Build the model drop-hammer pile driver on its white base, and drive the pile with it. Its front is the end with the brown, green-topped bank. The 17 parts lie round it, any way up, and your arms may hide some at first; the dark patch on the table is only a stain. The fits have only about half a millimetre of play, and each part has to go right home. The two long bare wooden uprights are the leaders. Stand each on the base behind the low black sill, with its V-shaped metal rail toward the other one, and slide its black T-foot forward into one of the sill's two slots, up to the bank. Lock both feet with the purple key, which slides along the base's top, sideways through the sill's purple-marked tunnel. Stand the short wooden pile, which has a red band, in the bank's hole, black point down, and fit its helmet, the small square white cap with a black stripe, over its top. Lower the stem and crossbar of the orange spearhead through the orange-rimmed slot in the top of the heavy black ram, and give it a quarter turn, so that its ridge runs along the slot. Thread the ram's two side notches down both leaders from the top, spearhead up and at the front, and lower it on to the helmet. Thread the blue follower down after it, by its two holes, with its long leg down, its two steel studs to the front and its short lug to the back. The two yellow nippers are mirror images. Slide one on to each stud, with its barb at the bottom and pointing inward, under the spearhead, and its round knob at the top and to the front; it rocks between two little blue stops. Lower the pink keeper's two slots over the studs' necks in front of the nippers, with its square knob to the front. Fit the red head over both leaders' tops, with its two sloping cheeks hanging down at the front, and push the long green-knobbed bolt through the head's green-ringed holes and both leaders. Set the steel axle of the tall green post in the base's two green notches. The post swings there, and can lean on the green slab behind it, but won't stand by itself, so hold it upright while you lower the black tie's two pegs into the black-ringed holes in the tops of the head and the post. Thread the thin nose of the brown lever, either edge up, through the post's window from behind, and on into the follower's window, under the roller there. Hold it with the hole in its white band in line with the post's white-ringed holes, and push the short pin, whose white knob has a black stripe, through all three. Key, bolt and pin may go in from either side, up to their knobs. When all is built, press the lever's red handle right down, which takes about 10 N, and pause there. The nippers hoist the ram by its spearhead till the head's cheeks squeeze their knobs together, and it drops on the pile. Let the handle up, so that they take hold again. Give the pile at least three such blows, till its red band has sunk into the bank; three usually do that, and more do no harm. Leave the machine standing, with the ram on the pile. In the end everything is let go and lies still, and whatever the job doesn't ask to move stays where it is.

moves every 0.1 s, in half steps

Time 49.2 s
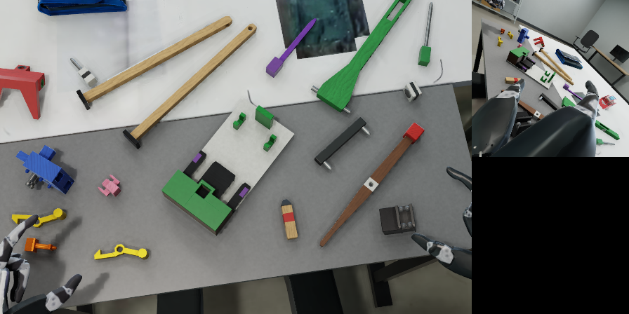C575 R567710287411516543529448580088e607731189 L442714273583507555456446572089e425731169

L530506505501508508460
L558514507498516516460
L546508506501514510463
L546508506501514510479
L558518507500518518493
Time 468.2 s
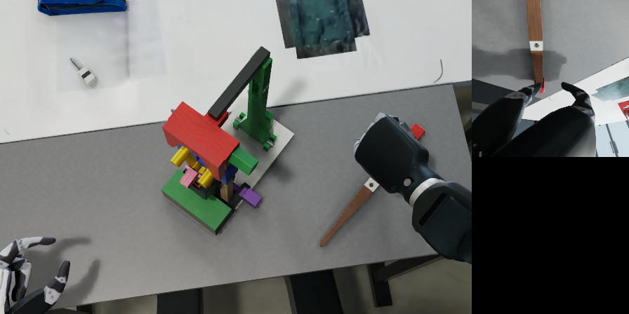C575 R558738315528585544422494562030e623696256 L442715274583508556456447573029e419727168

R525530490495508491500 L498498498
R519532488493506491500
R513518495496504496500
R508514501e497518490
R508514503e495522485 Le510506501
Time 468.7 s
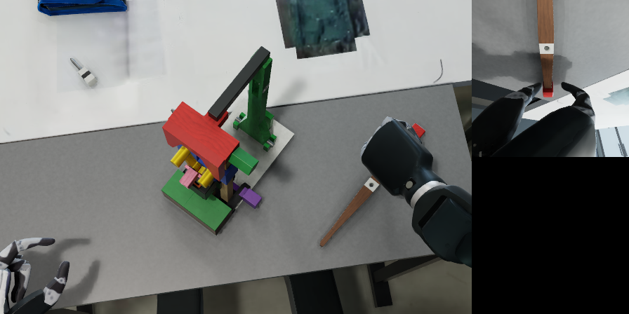C575 R562742315534585541425499566030e622700253 L442715273582508556456447572029e419727168

R506522501 Le510508501
R504524498
R504520502
R504512502
R502508500
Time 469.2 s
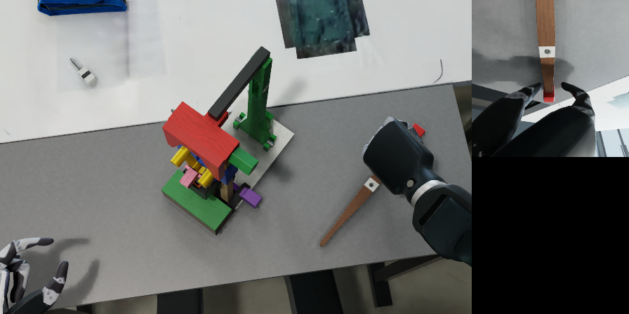C575 R563745316534585540425499566030e622702251 L442715273582508556456447572029e420727168

Re496508496
hold
R500504498
R502504498
hold
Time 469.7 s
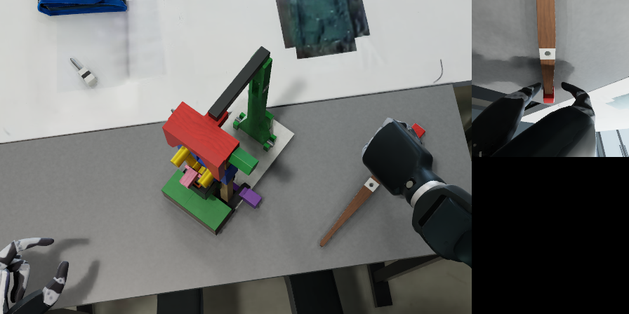C575 R563746315534585540425499566030e622703251 L442715273582508556456447572029e420728168

hold
hold
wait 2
R502506500
R502510502500498498500
R502514502
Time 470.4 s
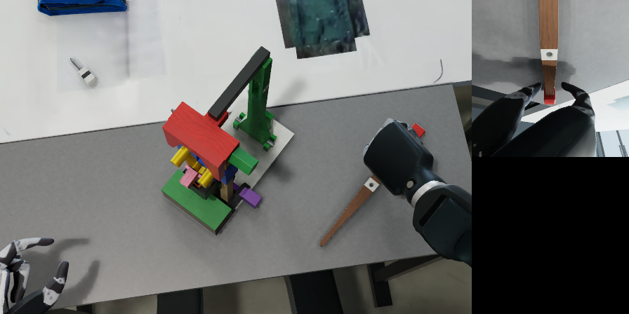C575 R564747316535585540424500565030e622703251 L442715273582508556456447572029e420728168

R502512504
R502514504
R502514502
R500508500
R498504500
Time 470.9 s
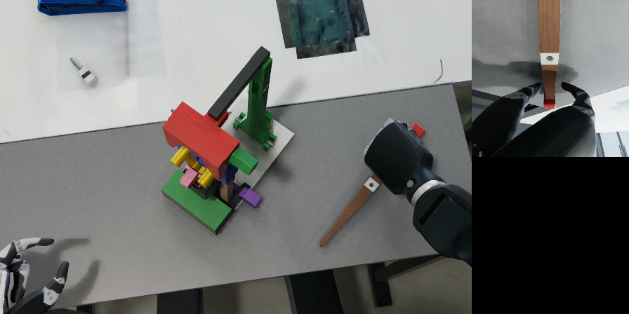C575 R565750316535584540424500565030e622704250 L442715273582508556456447572029e420728168

hold
hold
R496498500500500500468
R496496502498500502468
R496496502500500502489
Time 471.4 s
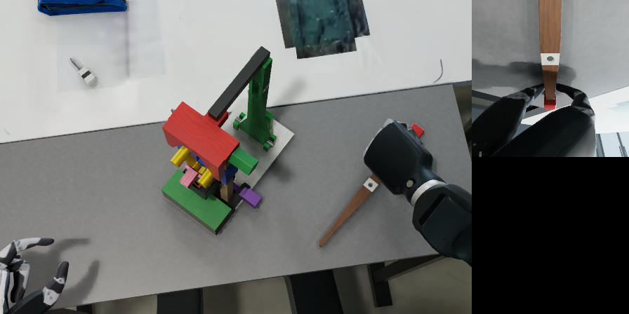C575 R565750316535585540424501565015e621704250 L442715273582508556456447572029e420728168

R498498502500500500489
R500498500500500500489
hold
R498476504
R499454506
R485432531509498507490
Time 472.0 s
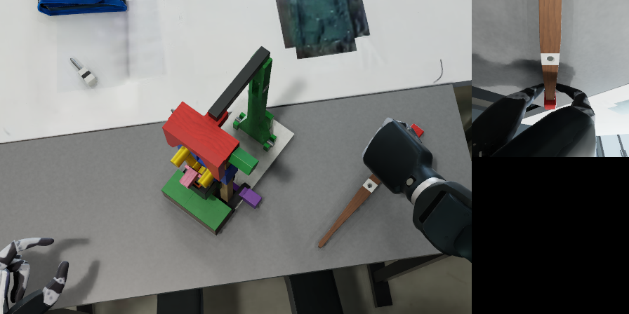C575 R564746317534586539424501565016e621703252 L442715273582508556456447572029e420728168

R478418558519498514490
R474432566521498516490
R476448566521498514490
R476458564519498516490
R482472539511498509490
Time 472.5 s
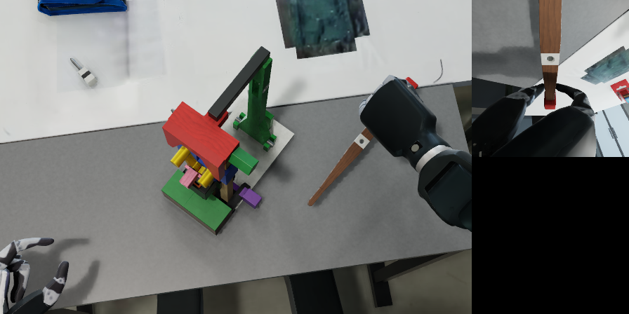C575 R559733331523582552424481563016e619701256 L442715273582508556456447572029e420728168

R479464550515498513490
R469448573524496520490
R469434590530496525490
R468432585530496527490
R472432580530496525490
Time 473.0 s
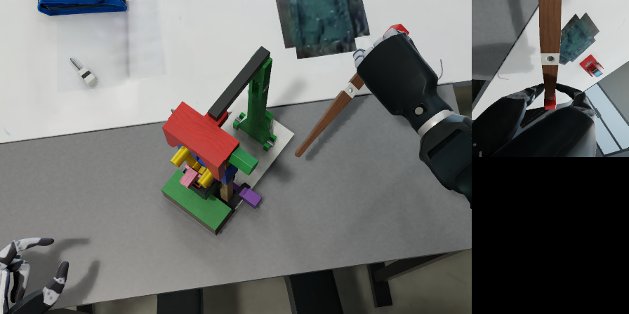C575 R553720348506571570428455553016e614702261 L442715273582508556456447572029e420728168

R475432576528494525490
R477432570528494527490
R480430566528496527490
R480436558528494527490
R481436554528494525490
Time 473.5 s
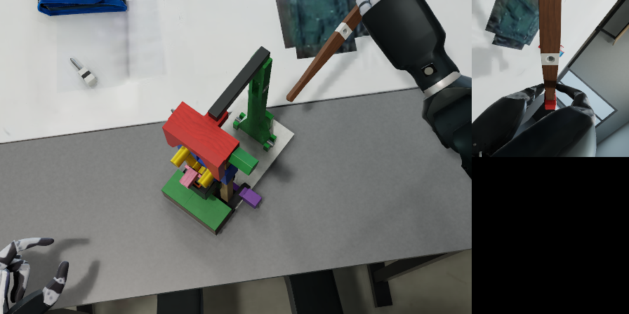C575 R549705364488551585439429534016e606703266 L442715273582508556456447572029e420728168

R486442547526494527490
R486444541526492527490
R485452533525492529490
R485456527525492529490
R482466518523492528490
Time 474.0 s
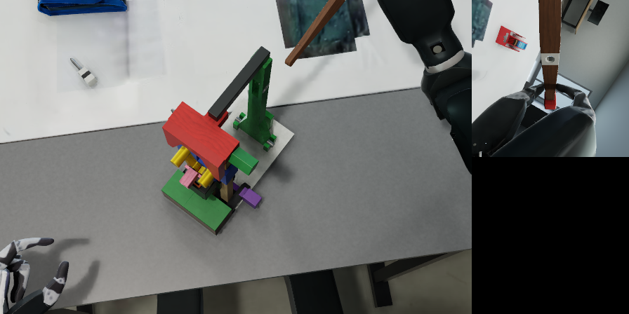C575 R548693372473525593455411511016e596704272 L442715273582508556456447572029e420728168

R481472512523492530490
R478478504521490532490
R474486498519488532490
R471492491517490528490
R471498489514492523490
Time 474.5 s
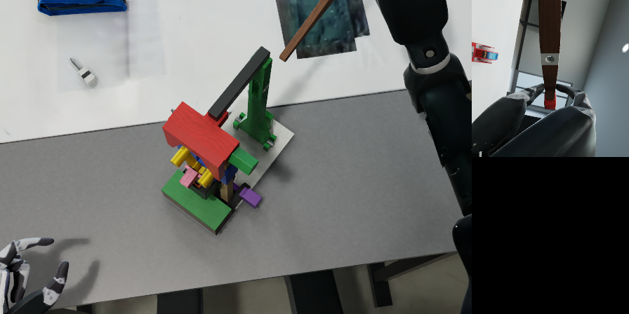C575 R545689371464502593476403493016e584705275 L442715273582508556456447572029e420728168

R473498487508492519490
R481500490505496513490
R485498489503498506490
R489500489502500504490
R493500489503500506490
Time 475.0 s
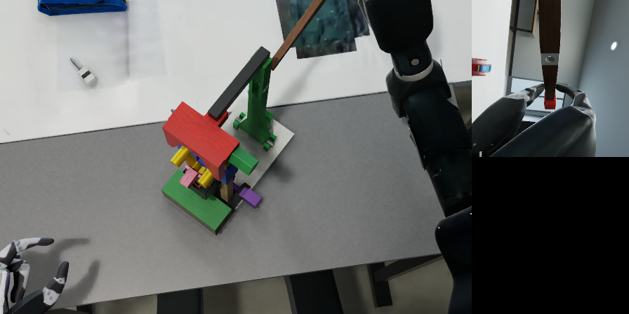C575 R540688368460494591485402487016e579707276 L442715273582508556456447572029e420728168

R495506489501500506490
R497502494
hold
R504498500
R504498502
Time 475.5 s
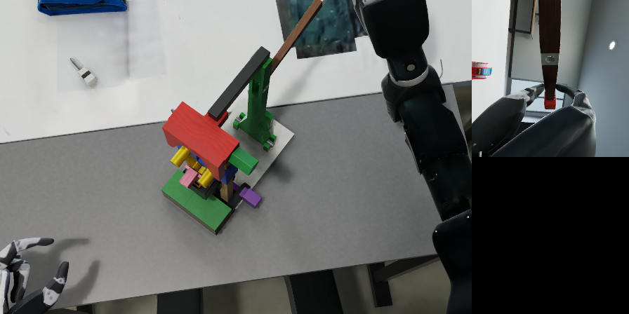C575 R539689367459492591488402486016e579708275 L442715273582508556456447572029e420728168

R504498502
hold
hold
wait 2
R496500496
R493502489502500502490
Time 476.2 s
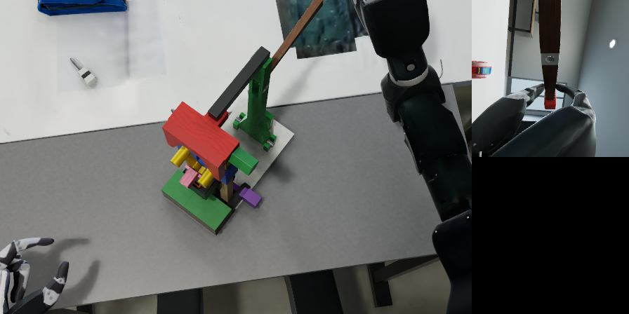C575 R539689367460492591488402486016e579708274 L442715273582508556456447572030e420728168

R493502489
R497506494
R498502498
hold
hold
R496502496
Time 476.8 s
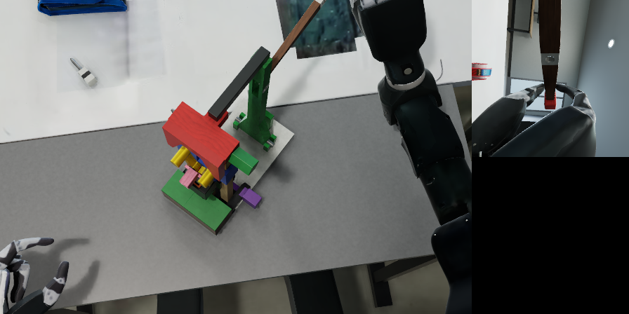C575 R539689366460491591489402485016e579710274 L442715273582508556456447572030e420728168

R493504491
R491504487
R491506487
R491506487
R491508487
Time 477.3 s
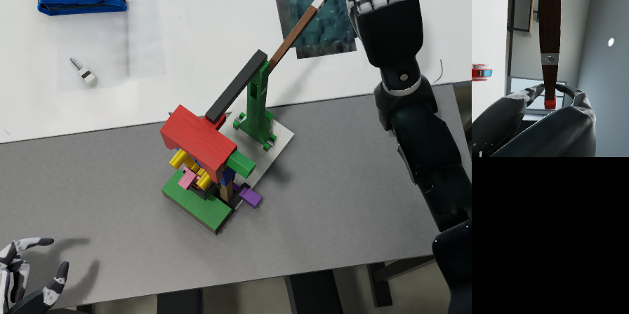C575 R538689364462491592490402486016e579712272 L442715273582508556456447572030e420728168

R489506487
R485504485
R481506484e489520487
R500500500500500500490
R500500500500500500490
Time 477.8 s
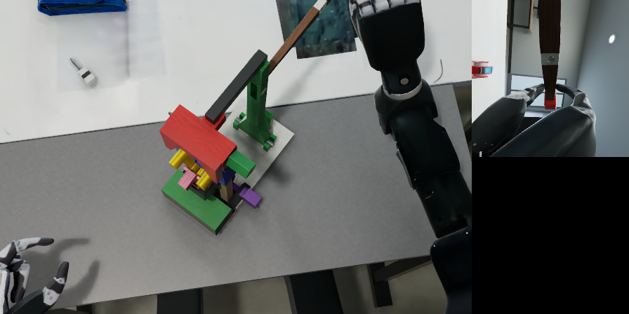C575 R539689363464490593490402486016e579714270 L442715273582508556456447572030e420728168

hold
R496498498
R496496498
R496496498
R506494505
R511490511
R509492511
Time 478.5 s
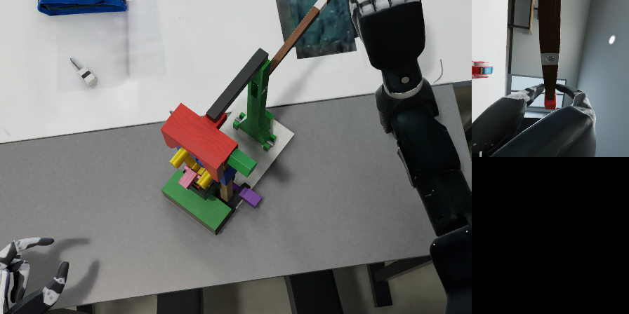C575 R539689364463491593489402486016e579713271 L442715273582508556456447572030e420728168

R509492511
R507494509
R501496510502494498490
R495498512502490498490
R497496512500494498490
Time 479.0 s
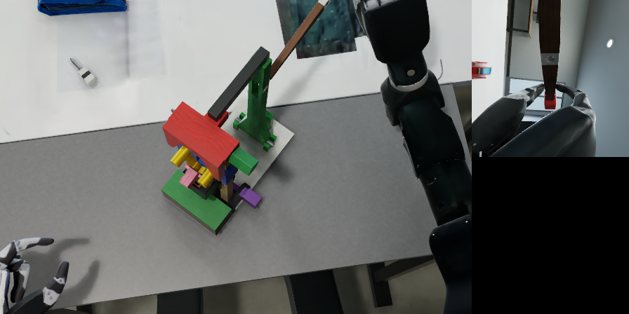C575 R540690366460490591489402485016e578710273 L442715273582508556456447572030e420728168

R497492508
R498494502
R494500497
R493504491
R493504491
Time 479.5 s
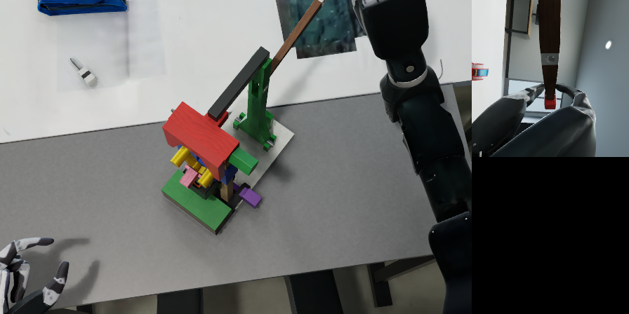C575 R539688366459489591489402484016e577709274 L442715273582508556456447572030e420728168

R498506496
R502506500
hold
Re492508495
R498504496
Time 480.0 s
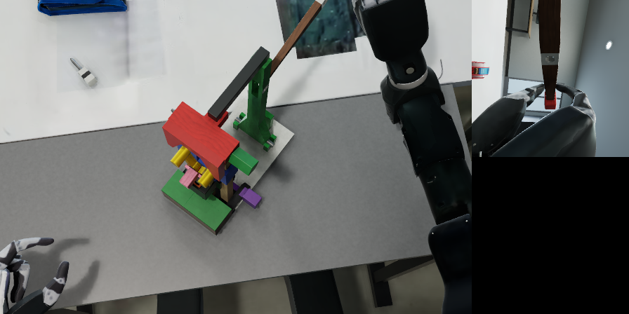C575 R539688366460490591488402484016e577710273 L442715273582508556456447572030e420728168

R491506491e503510492
R489506489e505510492
R495504491
R497502492
R497504492
